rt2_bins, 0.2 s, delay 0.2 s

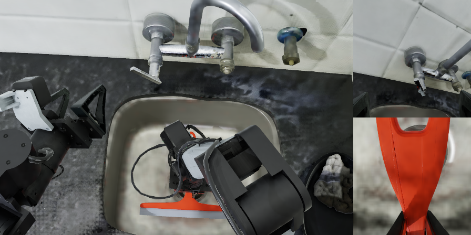R 232 -66 114, 1 3 -100, 0 -100 -3, 18. L 294 133 474, 95 -24 -22, -11 -87 48, 83. Camera 40 -47 1023, 38 3 -93, 7 -100 0

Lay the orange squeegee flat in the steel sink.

0 128 128 106 128 128 128 255 128 128 128 128 128 128 38
